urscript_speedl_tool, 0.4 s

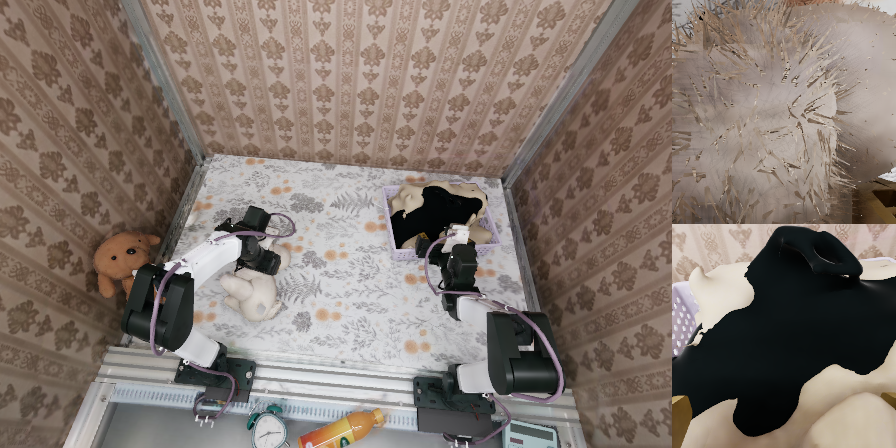R 318 837 486, 5 35 94, 100 4 -6, 97. L -200 899 427, 10 98 18, 95 -4 -31, 49. Camera 962, 1 84 54, 100 -1 0

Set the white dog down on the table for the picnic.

speedl(in_tool([0.000, 0.000, 0.000, 0.00, 0.00, 0.00]), a=5) # right
rq_move(0) # right
speedl(in_tool([-0.008, 0.002, 0.025, 0.00, -0.01, 0.00]), a=5) # left
rq_move(233) # left
